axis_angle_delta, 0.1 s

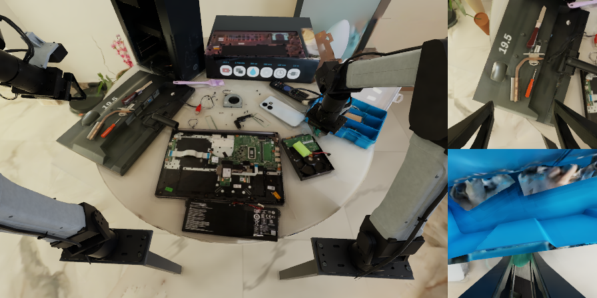R 374 -287 14, 11 -10 -99, -70 -72 0, 21. L 323 433 209, 49 -4 -87, -8 -100 0, 71. Camera -77 -2 556, 57 5 -82, 5 -100 -3

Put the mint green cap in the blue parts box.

right position: 0.0 0.0 1.3; rotation: 0.10 -0.99 -0.08 0.2; gripper: 0.0
left position: 0.0 0.0 0.0; rotation: 0.49 0.67 0.56 0.1; gripper: 7.0
